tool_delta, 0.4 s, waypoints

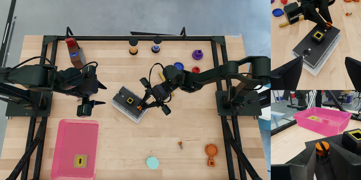R 23 800 184, -79 24 -56, -58 -2 82, 16. L -128 707 207, 72 70 -2, -3 0 -100, 55. Camera 932, -1 95 31, 100 1 0

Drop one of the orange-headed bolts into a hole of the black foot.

R496499501500500499484 L499500500500500500501
